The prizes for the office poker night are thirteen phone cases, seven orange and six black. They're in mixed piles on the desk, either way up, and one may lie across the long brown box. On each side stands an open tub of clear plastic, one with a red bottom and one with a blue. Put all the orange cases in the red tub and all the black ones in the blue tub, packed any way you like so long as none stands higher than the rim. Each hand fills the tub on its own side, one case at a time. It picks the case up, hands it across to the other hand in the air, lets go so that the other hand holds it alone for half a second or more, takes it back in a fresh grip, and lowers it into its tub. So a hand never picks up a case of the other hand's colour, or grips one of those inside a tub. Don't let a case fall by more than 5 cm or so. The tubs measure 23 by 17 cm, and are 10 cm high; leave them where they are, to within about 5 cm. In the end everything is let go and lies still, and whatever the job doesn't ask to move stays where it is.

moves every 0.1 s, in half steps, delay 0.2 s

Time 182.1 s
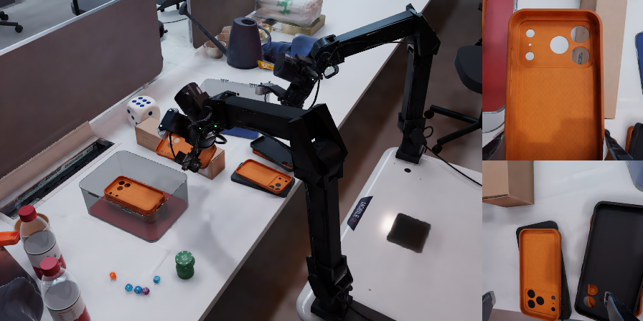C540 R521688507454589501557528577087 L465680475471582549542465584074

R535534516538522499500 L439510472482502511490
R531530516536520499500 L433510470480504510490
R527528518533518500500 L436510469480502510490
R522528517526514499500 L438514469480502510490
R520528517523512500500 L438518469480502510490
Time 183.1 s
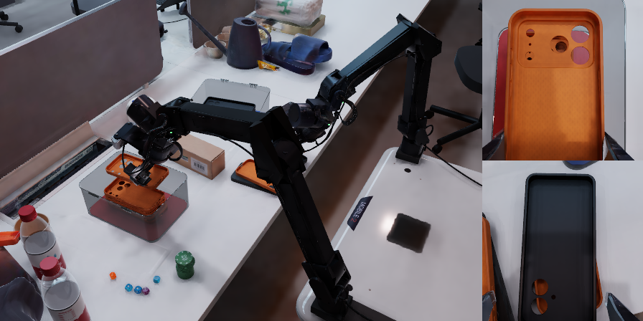C540 R532702508461584538570500571087 L436690462459587526546495589074

R502512511509502502500 L486542495
R502506511509502502500 L493536500
R502502511509502502500 L496528502
R503500512509502502500 L496514502
R503500512509502502500 L497504500
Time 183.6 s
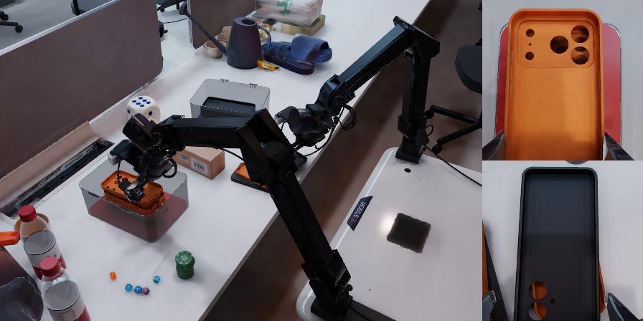C540 R532705508461584539571500571087 L433699461458588524547498588074

R503498512509502502500 L497500500499500502515
R503498512509502502500 L500500500499500502515
R503498512509502502500 L500500500499500502510
R502498511509502502500
R502496511509502502500 L500472500
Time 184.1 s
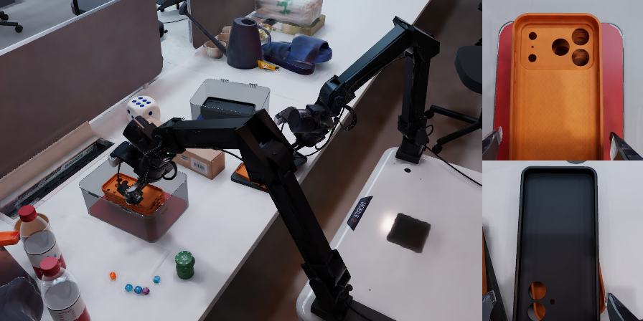C540 R532705508461584539571500571087 L433700461457587524546499589087

R502496511509502502500 L500450500
R502498511507502500500 L501444498
R502498511507502500500 L505456496
R502498511507502500500 L505464496
R502496511507502500500 L505468496
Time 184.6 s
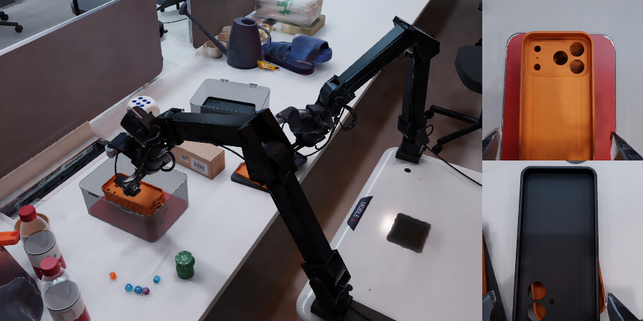C540 R532705508461584539571500571087 L432692461457587524546499589087

R502496511509502502500 L504470498
R503498510507502500500 L504476498
R501498508507502500500 L504478498
R502498507 L504480498
R502498507 L504478498
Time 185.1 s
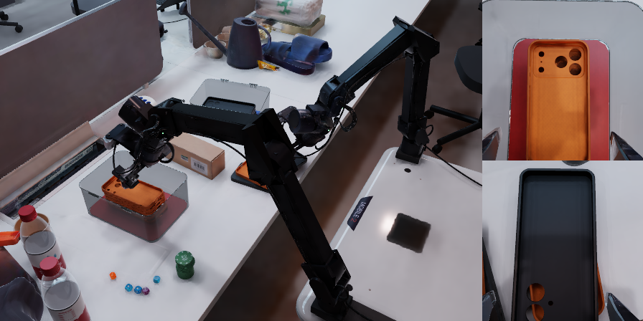C540 R532705509462583540571499570087 L432687461457587524547499589087

R502496507 L501478498
R501496508 L501484498
R501498508 L502492497
R501498508 L504498498
R501496508 L504498498
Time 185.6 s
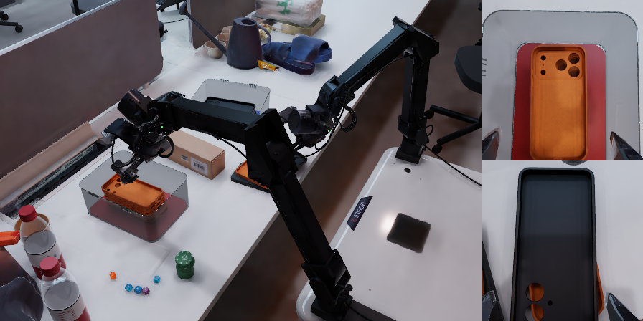C540 R532705509462583540571499570087 L432683461457587524547499588087

R501496508 L502498497
R501498508
R501498508
R501496508
R501498508
R501498508
R501496508
R501496508
R501496508
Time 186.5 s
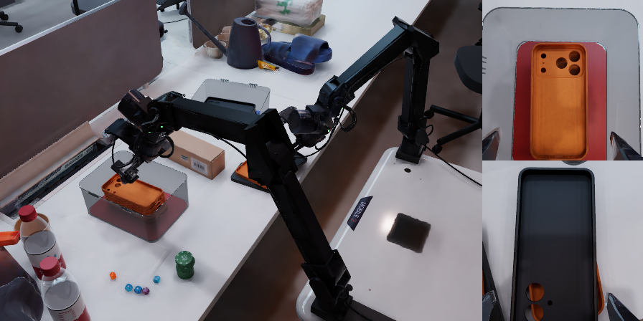C540 R532705509462583540571499570087 L433683461457587523547499588087

R501498508
R502498507
R501498506
R502498504
R502508504 L518494509505502494500
R501516506503500502500 L534490515510504487500
R501522506 L551486526514506481500
R499522504505502504500 L559482531518506476500
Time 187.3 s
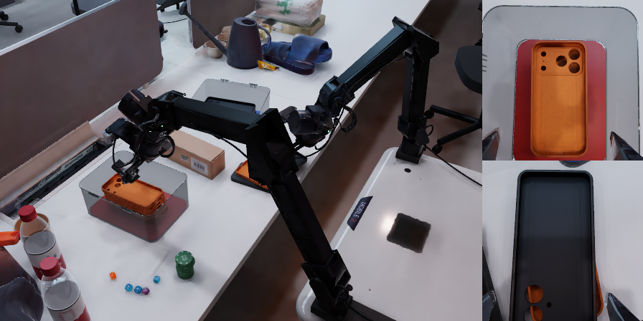C540 R532707509461583541571499570087 L436682462461588526548495588087

R499522504504502505500 L563482532519506474500
R499522504 L563482532519506474500
R498512503 L563482532518504476500
R499504504 L563484532518504476500
R502500504504502501480 L564482531519506474500
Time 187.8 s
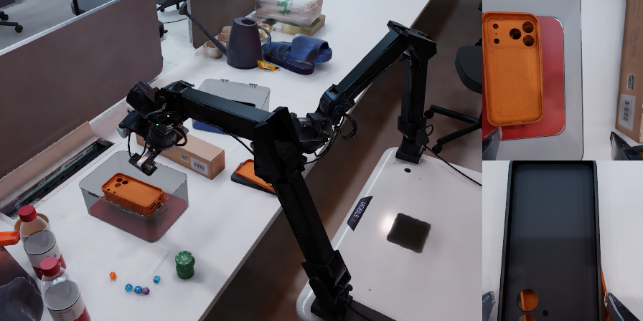C540 R532711509460582541572500570087 L450677469478589540549475583087

R502500504504502501480 L564486531518506473500
R502484504504500501487 L566486529518506473500
R502468504503500500487 L567484530518506473500
R494444498496498505487 L564484531518506473500
R484428491490496510490 L562484531516506475500
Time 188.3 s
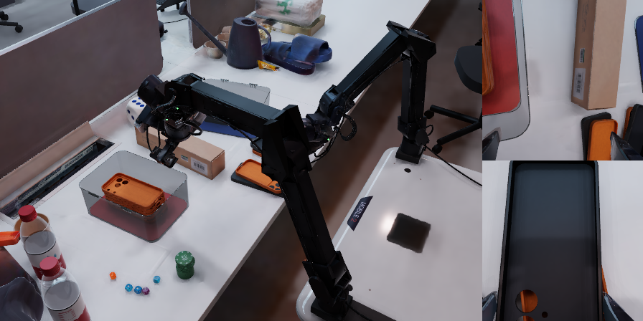C540 R532709509460582542572499570081 L462673474495586551547457577087

R488448493492496507490 L544490521512504481500
R479464484484492511490 L541490518510502483500
R469470474475486516490 L544488521513504480500
R454460465468484526490 L546488525514504481460
R449458464467484528490 L543488522513504482460
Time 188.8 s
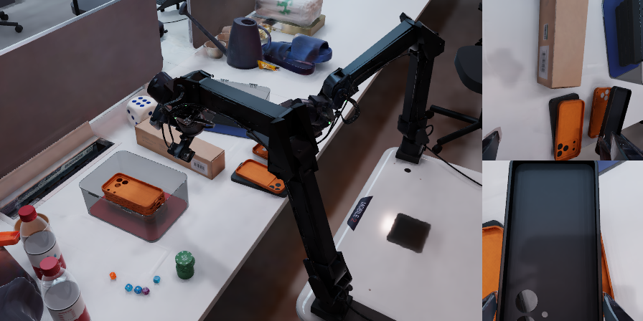C540 R527698506451582530568515572081 L473670479508581559542444571087

R451460466468482526490 L537488520512504484472
R450458463467482528490 L534488521512504484491
R453458462468484526490 L528492516510502487500
R458460466472486524490 L520492513507502490500
R468466473477488520490 L514494511506502492500
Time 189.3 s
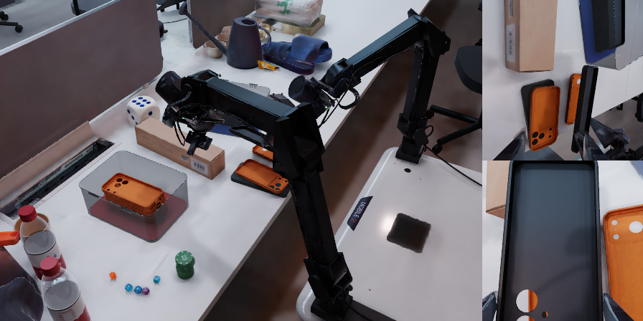C540 R516689499434575503555546570081 L481668483517575564537435566046

R471470478481490518490 L513496510506502492500
R477474480484490515490 L513496510505502494500
R480478483486492512490 L513496510505502494500
R484482485490494510490 L511496508505502494500
R484484488490494510490 L510496507504502495500
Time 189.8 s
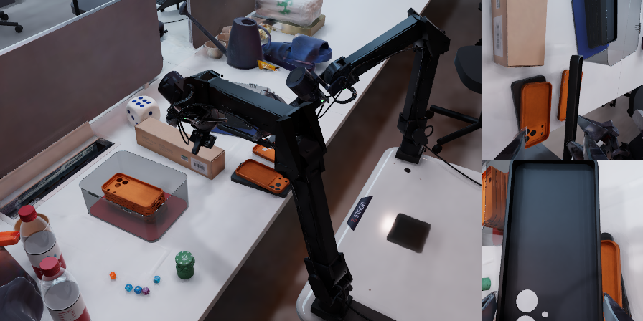C540 R510684494426566488544561566081 L483667484520573565536433565046

R487488490491496508490 L508498506
R487486490491496508490 L511496508505502494500
R487488490491496508490 L514496508505502494500
R488488489491496508490 L516496509506502492500
R492490491495496506490 L511496508505502494500
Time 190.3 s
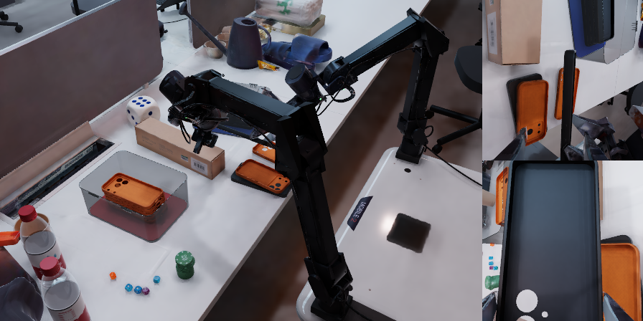C540 R507682492423562482539567563081 L485666484522572566535431563046

R494494495 L507496508504500495500
R495496496 L505498506
R495494496 L504498505
R496494495 L505500504
R496492495 L505500504
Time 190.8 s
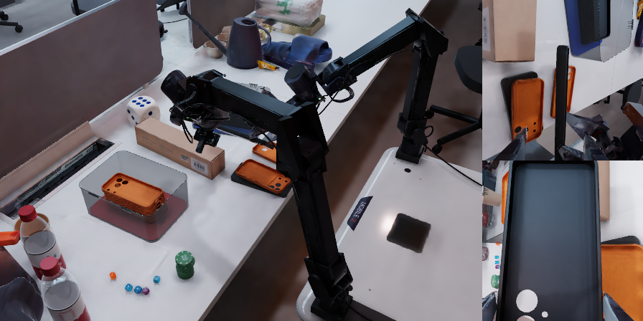C540 R507682492423561481539568562081 L485666485522571567534430563046

R497494498 L505500504
R500496497 L504498505
R498496496 L504498505
R497496498 L504498505
R498496499 L504498505
R500496497 L504498505
R498496499 L504498505
R497496498 L504498505
R498496496 L502498504
R500496497 L503500502
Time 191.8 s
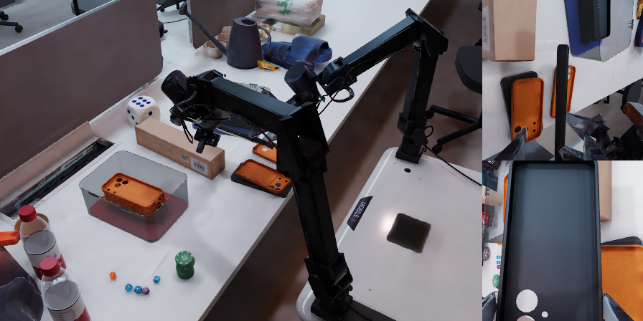C540 R507681492423560481538569562081 L486666485523571567534430563046

R498496499
R497496498
R498496499
R498498499 L505516514501502498488
R497500500500500500490 L508528526501504498488
L509532532501504498494
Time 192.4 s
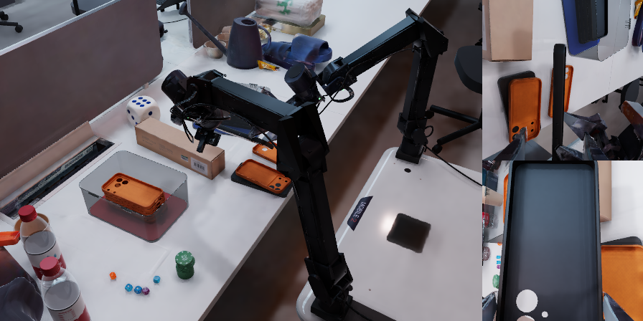C540 R507681492423560481538569562081 L486666486523570568534429562040

L506534529
R498496499 L504530525
R498494499 L504526525500500497500
R498496499 L501518516
L500516510
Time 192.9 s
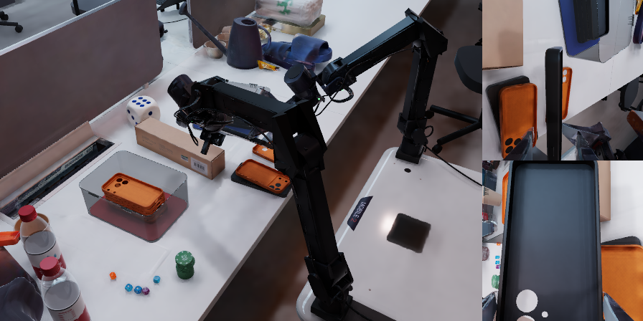C540 R507682492423561481539568562081 L488673493526569568534428560034

L500514510
L502516511
L502518511
L500514507
L500516507
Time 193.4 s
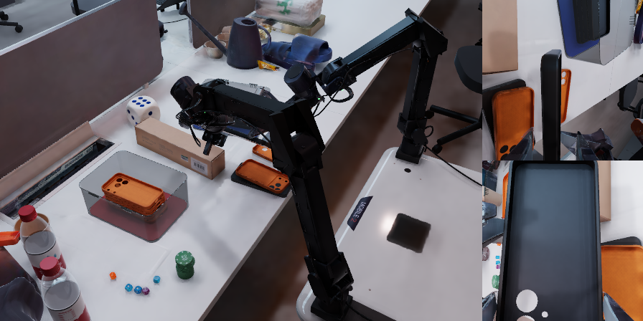C540 R507682492423561481538568562081 L489675495527569568534428560034

L498518509
L498516506
L496510502499500502465
L496506499499498502465
L496506499497500500480
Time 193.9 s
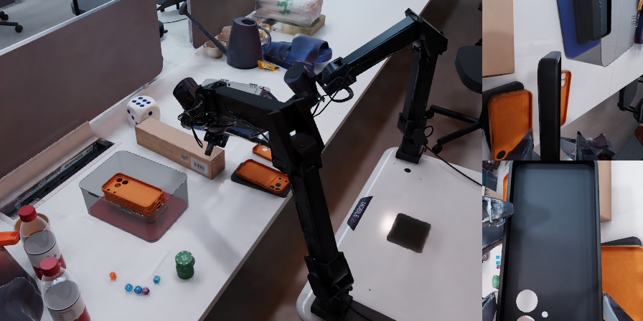C540 R507682492423561481538568562081 L490677497527569568534428560020

L499504502500500500488
L500504500500500500488
L499504502500500500488
R500498497499498502514 L497500500
R501498498499498502508 L497498498
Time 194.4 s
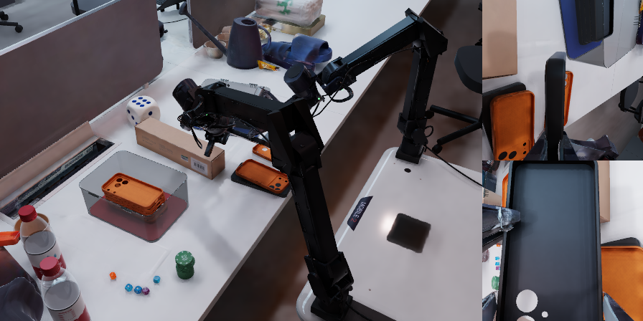C540 R507682492423561481539568562081 L490677496526569567534428560012

R501498498499500502506 L497498498
hold
hold
R503502502
R503502502
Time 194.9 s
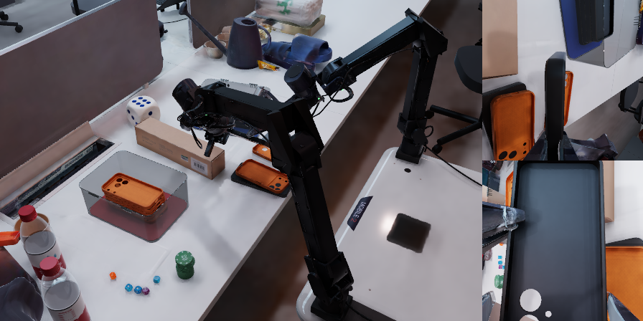C540 R506681492422560480537569562088 L489677496526569567534428561012

R500502503
R500502503
hold
R500502503
R500502503
R500502503
hold
R491502508499498494500
R481504516499496492500
R476506515497494490500
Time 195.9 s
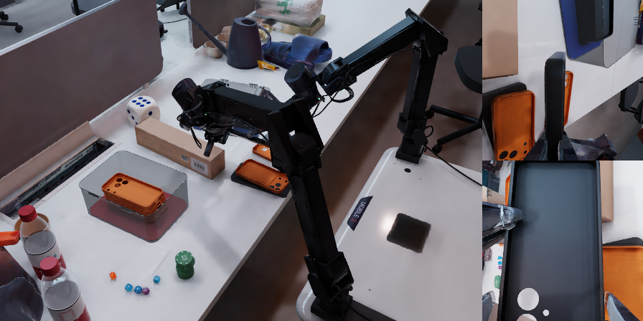C540 R506681492423560480538569562088 L489677496526569567534428561012

R482508511497494490500
R490506503498494493500
R498504499498496496500
R500502497500496497480
R498502499500498500480
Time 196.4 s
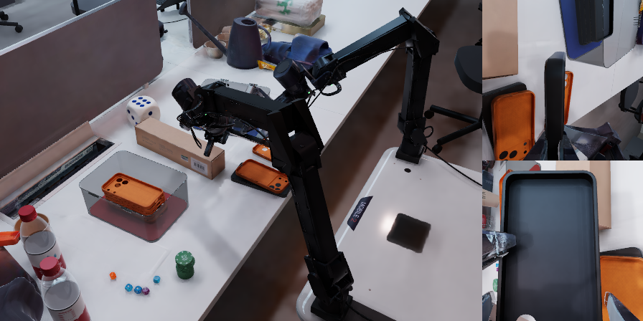C540 R502681495426564478541568561084 L489677496526569567534428561012

R500504500500498500487
R500502500500498500487
R500502500500498500487
L500500500500500500538
L500500500500500500538
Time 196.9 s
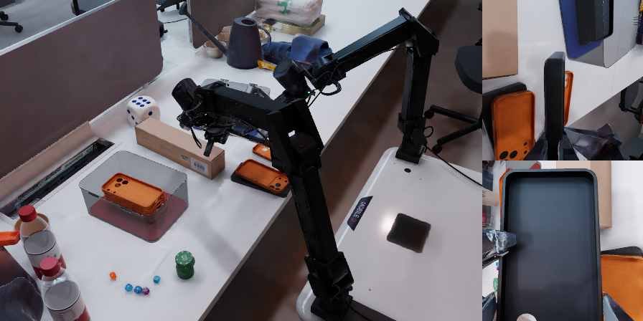C540 R502682495426564477541568561081 L489677496526569567534428560016

L500500500500500500529
L500500500500500500509
R497488510505496496490 L495484484500500500540
R496476522512494494490 L490468467500500500539
R493478540519492492490 L496460452495500506525
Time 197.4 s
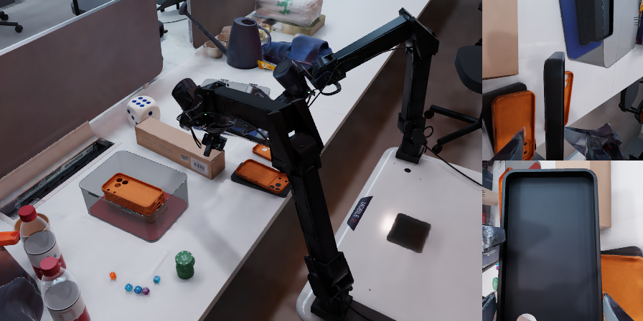C540 R502681495427565477540567562081 L489677496526569567534428561063

R495492554520492490490 L507460448495500514506
R497506560520492487490 L515482466494500515500
R496510559518492489490 L516504485493498512500
R494510565520490490490 L518518496492498511500
R493510570521490488490 L518516499495498514500
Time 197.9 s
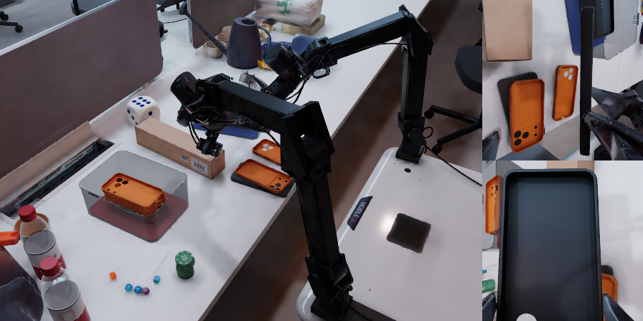C540 R500678508432572484541555572081 L489671487520574565538433564087

R492510571521488488490 L517514498495498516500
R497508548516492492490 L510508500496498512500
R497508548516492492490 L526520499493496520500
R492508557517490490490 L544538495487494530500
R496506549513494492490 L536528499489494524500
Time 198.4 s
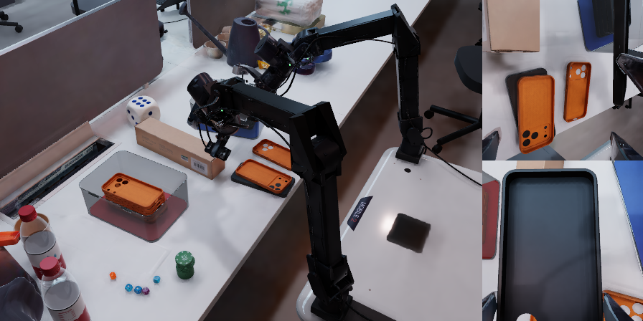C540 R498680524439579491539540583081 L496677486510580559546444569087

R498510553514494491490 L527528500490492527500
R492508557517490490490 L535538496488490533500
R495506546515492494490 L534528498491494526500
R498508553516494492490 L530526500490494527500
R493508560517492490490 L534534498486490535500
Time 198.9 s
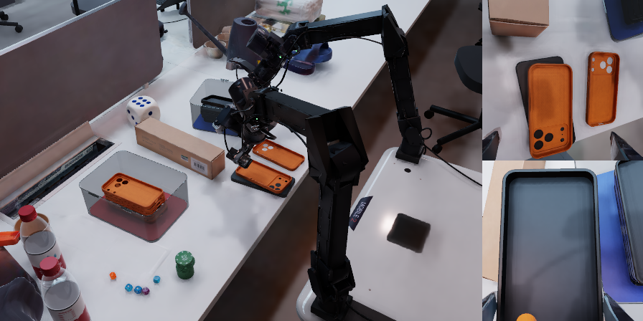C540 R496682538443582497537528589081 L507685485491586550555462574087

R496506549514494491490 L532530497490494527500
R500508550514496491490 L524526495492492524500
R497506550516494492490 L524526498493490530500
R494510558517494490490 L536530499490492530500
R498512563518494489490 L530530497490492527500
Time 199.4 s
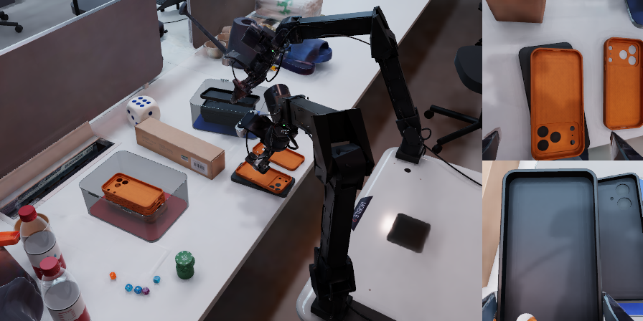C540 R494683548447585503533517593081 L515692484473587542559480578087

R497522560517494490490 L519528494492492524500
R498528553516494492490 L516526495493492520500
R498540543513494492490 L511526496495492516500
R495546536511496496490 L508526496496494515500
R496546522507498498490 L502522497497496510500
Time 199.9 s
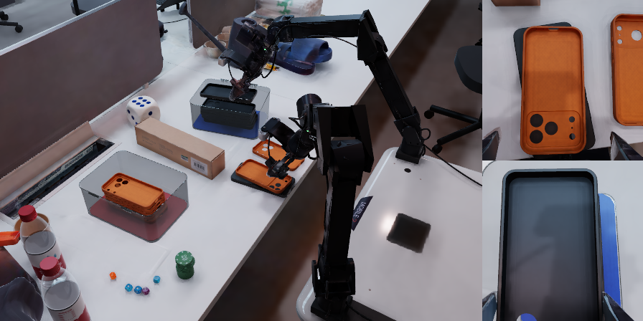C540 R493689562453587512530504595081 L523699484459584535560495580087

R498546513 L498518499498496509500
R498536506 L497516498500496507500
R498526503 L497516498500496507500
R499514502 L497516498501496506500
R500506503 L496516499
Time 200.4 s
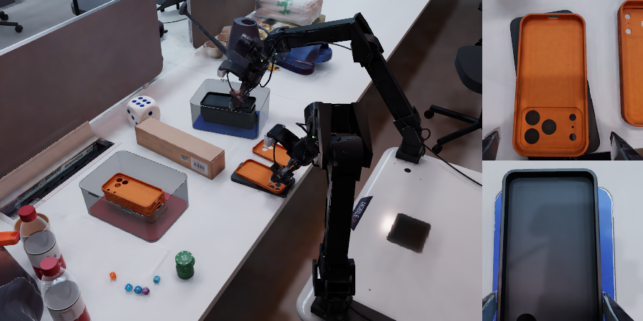C540 R492699565454588513529501596081 L524703483456583533559499581087

R500502503503500500514 L494510498
R502500501501500498508 L494502498
R503500502501500498506 L494500498
L495500496
R503474502 L495500496
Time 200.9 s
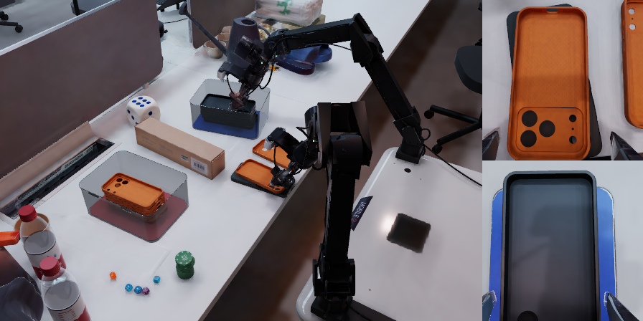C540 R492699565453587514528500596087 L524705484455583534559499581087

R503454502 L494500498
R503448500 L494500498
R508462499 L495500496
R508470499 L495500496
R506472499 L494500498
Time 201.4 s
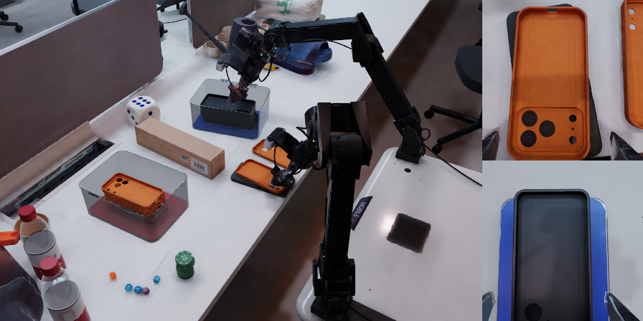C540 R492691565453587514528500596087 L524705484455583534559499581087

R506474499 L494500498
R506482499 L494500498
R506488499 L494500498
R506486499 L495500496
R506488499 L497500498
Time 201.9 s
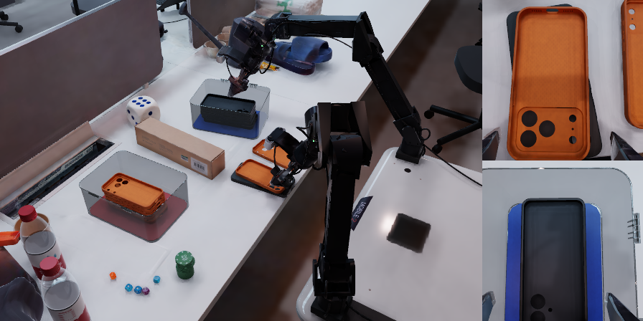C540 R492685565452587514528500596087 L524705483454583533558499581087

R506488499
R504494498
R506502499
R504504498
R503504500
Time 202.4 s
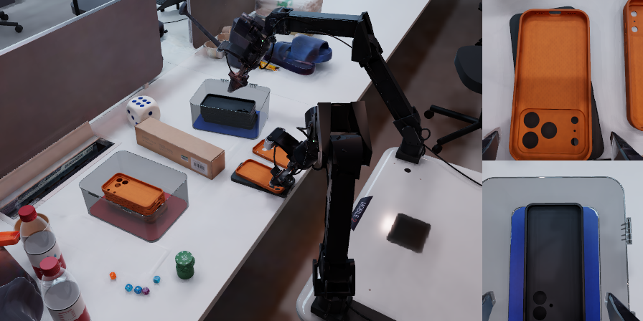C540 R492682565453587514528500596087 L523705483454582533558500582087

R503504500
R504504498
R504502498
R503502500
R503502500
R504502498
R504502498
R503502500
R504502498
R504502498
R503504500 L496504499
R503502500 L490508500500502497500
R504502498 L492506501
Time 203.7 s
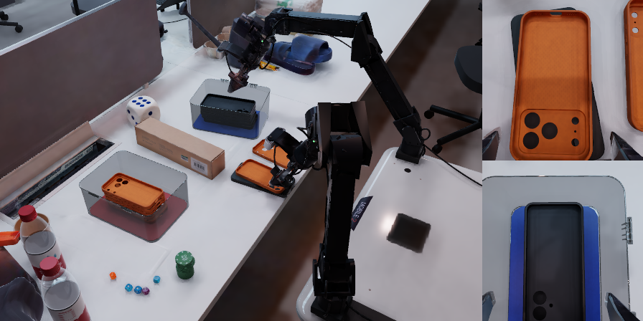C540 R492682565453587514528500596087 L523706483453582533558500582087

R504502498 L495508504
R504502498 L495510504501504496500
R504502498 L496508502
R503502500
R504502498 L505500504
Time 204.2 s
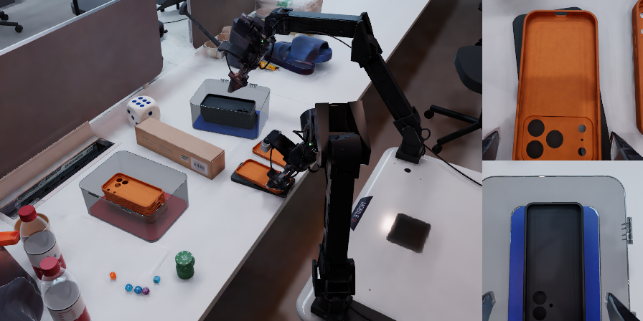C540 R492682565453587514528500596087 L521707483454583533558499582087

R504502498 L503500502
R503502500 L503500502
R503502500 L503500502
R504502498 L503500502
R504502498 L503500502
R506504499
R504504498
R503502500
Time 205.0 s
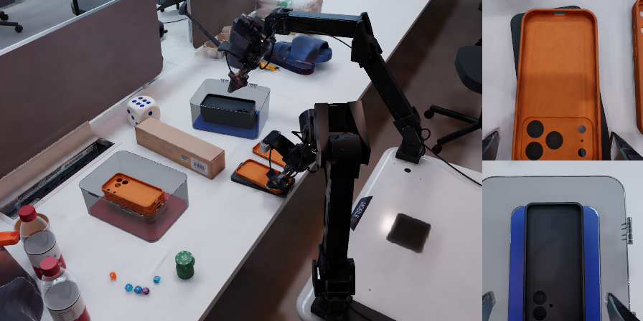C540 R492683565453587514528500596087 L521707483455583534559499581087

hold
hold
R507494480491502498500 L499512502
R509490462484502498500 L500524503
R511484441476502499500 L502520501
R511476431472504501500 L500508500
